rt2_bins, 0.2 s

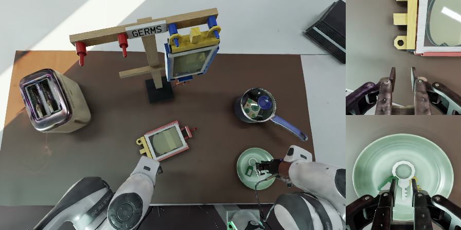R 345 -416 76, -4 0 -100, 31 -95 -2, 24. L 319 96 92, 0 0 -100, 39 -92 0, 30. Camera 470 4 763, 15 -2 -99, 0 -100 2

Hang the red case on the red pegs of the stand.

0 128 128 128 128 128 128 186 130 126 129 128 128 128 168
